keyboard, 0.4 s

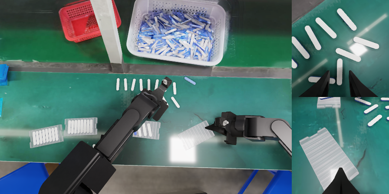R 222 866 134, -73 67 11, 15 0 99, 0. L 37 858 226, 27 91 31, 78 -1 -63, 29. Camera 896, 0 96 28, 100 0 0

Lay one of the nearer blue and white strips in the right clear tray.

L> d1 f4 w1
